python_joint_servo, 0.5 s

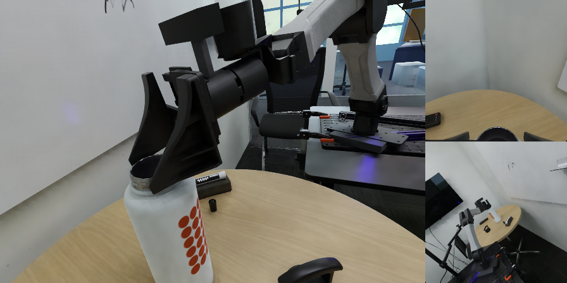R joints -1 127 102 15 0 0, 659 -11 228, 98 -2 -17, -2 -100 1, 74. Camera 710 212 354, -50 -75 -42, -79 60 -12
arm.servo_j([-0.016, 2.220, 1.778, 0.264, 0.005, -0.005])
arm.gripper.move(0.074)

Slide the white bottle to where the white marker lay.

arm.servo_j([-0.019, 2.180, 1.762, 0.275, -0.002, -0.003])
arm.gripper.move(0.042)
